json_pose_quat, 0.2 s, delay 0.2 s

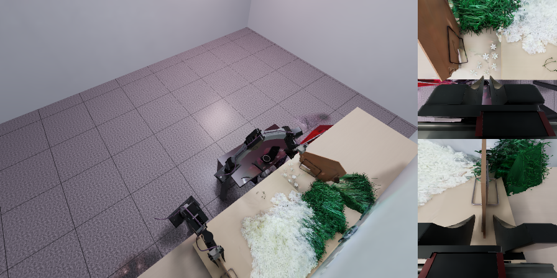R 393 -265 31, 97 -18 -19, -19 -98 0, 45. L 301 585 161, 75 -11 -65, -13 -99 2, 14. Camera 378 -354 1431, -41 40 -82, 70 72 0
{"right": {"position": [0.393, -0.265, 0.031], "rotation": [0.061, 0.767, -0.071, 0.635], "gripper": 0.045}, "left": {"position": [0.301, 0.585, 0.161], "rotation": [0.034, 0.906, -0.055, 0.417], "gripper": 0.014}}

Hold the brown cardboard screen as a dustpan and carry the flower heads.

{"right": {"position": [0.393, -0.265, 0.029], "rotation": [0.060, 0.767, -0.071, 0.635], "gripper": 0.000}}
